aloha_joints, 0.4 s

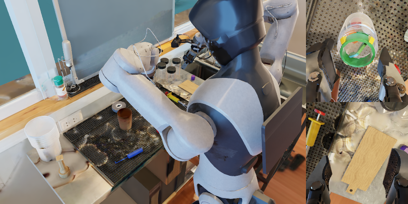R joints 88 -51 -84 -116 44 0 39, 421 -282 178, 38 18 -91, 42 -91 0, 69. L joints 139 78 -148 -89 -35 0 -56, 422 -14 125, 10 -18 -98, -87 -50 0, 52. Camera -282 681 903, 54 -55 -64, -71 -70 0
[2.422, 1.364, -2.582, -1.555, -0.612, 0.008, -0.977, 0.43, 1.543, -0.897, -1.465, -2.025, 0.765, -0.004, 0.689, 0.57]

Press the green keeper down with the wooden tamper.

[2.403, 1.346, -2.586, -1.570, -0.619, 0.008, -0.987, 0.46, 1.543, -0.897, -1.465, -2.025, 0.765, -0.004, 0.689, 0.58]
